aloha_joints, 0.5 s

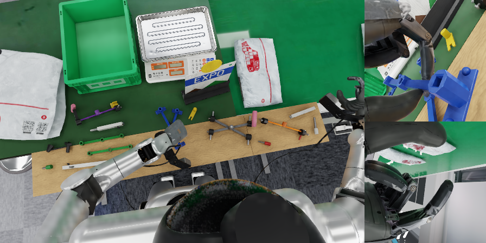R joints 1 -41 -24 -71 46 -10 -23, 386 -626 230, 66 -7 -74, 63 -47 61, 41, tips 70 131 113, 69 153 133, 26 100 80, 23 99 84, 8 124 87. L joints -36 7 -74 -77 -75 -31 -2, 302 21 47, 25 12 -96, -44 90 0, 9, tips 36 -138 100, 21 -130 142, -11 -109 87, -17 -111 85, -26 -133 88. Camera 155 10 1008, 22 -3 -98, -13 -99 0
[-0.628, 0.122, -1.299, -1.337, -1.312, -0.539, -0.042, 0.09, 0.036, -0.138, 0.100, 0.021, -0.130, 0.142, -0.011, -0.109, 0.087, -0.017, -0.111, 0.085, -0.026, -0.133, 0.088, 0.015, -0.713, -0.416, -1.235, 0.809, -0.180, -0.394, 0.40, 0.070, 0.131, 0.113, 0.069, 0.153, 0.133, 0.026, 0.100, 0.080, 0.023, 0.099, 0.084, 0.008, 0.124, 0.087]

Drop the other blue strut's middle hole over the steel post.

[-0.623, 0.117, -1.312, -1.326, -1.326, -0.529, -0.041, 0.00, 0.036, -0.138, 0.100, 0.021, -0.130, 0.142, -0.011, -0.109, 0.087, -0.017, -0.111, 0.085, -0.026, -0.133, 0.088, 0.015, -0.713, -0.416, -1.235, 0.809, -0.180, -0.394, 0.38, 0.070, 0.130, 0.113, 0.069, 0.153, 0.133, 0.026, 0.100, 0.080, 0.023, 0.099, 0.084, 0.008, 0.124, 0.087]
